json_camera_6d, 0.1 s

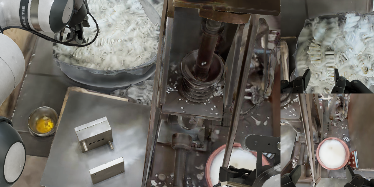R 236 168 835, 5 0 100, 99 12 -5, 89. L -172 -186 1213, 11 32 94, 18 -94 30, 52. Camera 1213, 0 -48 -88
{"right": {"position": [0.236, 0.168, 0.835], "rotation": [0.116, -0.993, -0.006, 0.992, 0.116, -0.050], "gripper": 0.089}, "left": {"position": [-0.172, -0.186, 1.213], "rotation": [-0.977, -0.135, 0.163, 0.180, -0.937, 0.299], "gripper": 0.052}}

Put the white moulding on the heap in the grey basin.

{"done": true}
